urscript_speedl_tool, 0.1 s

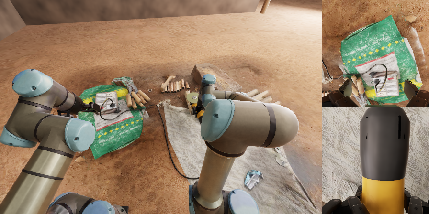R 251 794 663, 0 100 0, -96 0 -27, 62. L -356 488 438, -5 89 46, -100 -3 -6, 87. Camera 906, -3 73 69, 100 4 0

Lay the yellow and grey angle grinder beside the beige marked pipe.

speedl(in_tool([-0.308, 0.222, 0.107, 0.01, 0.04, 0.40]), a=5) # right
rq_move(191) # right
speedl(in_tool([0.000, 0.000, 0.000, 0.00, 0.00, 0.00]), a=5) # left
rq_move(0) # left
